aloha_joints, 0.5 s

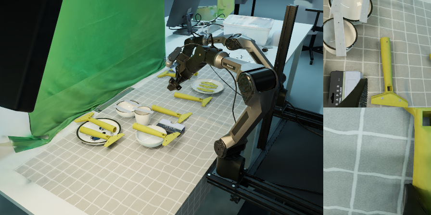R joints 0 139 -117 0 50 -10, 553 -282 20, 30 5 -95, 17 -99 0, 26. L joints -29 66 -56 12 39 -42, 303 157 231, 66 -24 -71, 0 -95 32, 99. Camera -250 1087 746, 48 -71 -52, -83 -56 0
[-0.513, 1.155, -0.976, 0.209, 0.688, -0.741, 1.00, -0.002, 2.435, -2.048, -0.002, 0.870, -0.182, 0.26]

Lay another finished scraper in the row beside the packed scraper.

[-0.798, 1.714, -1.472, 0.450, 0.913, -1.170, 1.00, -0.002, 2.435, -2.048, -0.002, 0.870, -0.182, 0.15]
